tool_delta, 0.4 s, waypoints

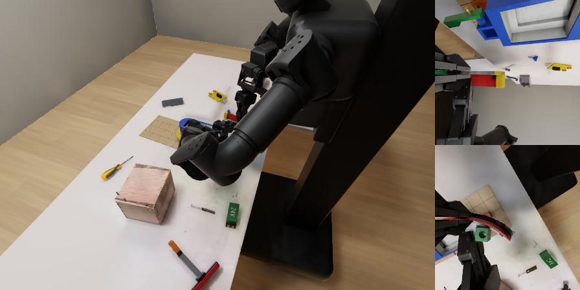R 106 651 781, -18 95 -25, -76 -30 -58, 4. L 68 666 749, 57 31 76, 14 -95 29, 7. Camera 851, 0 73 68, 100 0 0

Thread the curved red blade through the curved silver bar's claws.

R498500500500499499496 L499500500500500500493
